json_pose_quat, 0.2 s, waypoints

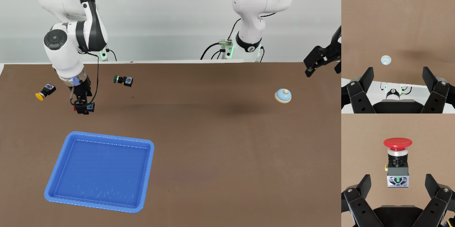R 392 -325 28, -1 1 -100, -100 2 1, 87. L 520 431 336, -8 -2 -100, 12 -99 1, 87. Camera 1014 -17 884, -55 2 -83, 3 100 1
{"right": {"position": [0.392, -0.325, 0.028], "rotation": [0.001, -0.702, 0.713, 0.007], "gripper": 0.087}, "left": {"position": [0.520, 0.431, 0.336], "rotation": [0.006, 0.997, 0.061, -0.040], "gripper": 0.087}}

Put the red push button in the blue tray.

{"right": {"position": [0.392, -0.325, 0.017], "rotation": [0.000, -0.705, 0.709, 0.002], "gripper": 0.088}}
